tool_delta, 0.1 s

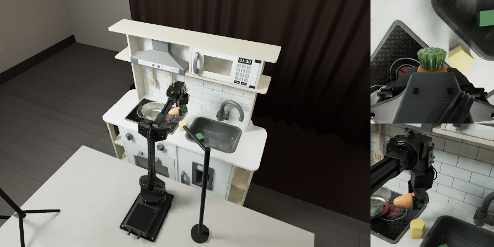R -28 731 869, -3 99 16, 31 17 -94, 35. Camera 818, 0 68 73, 100 0 0

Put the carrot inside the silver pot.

R474483501502501502488
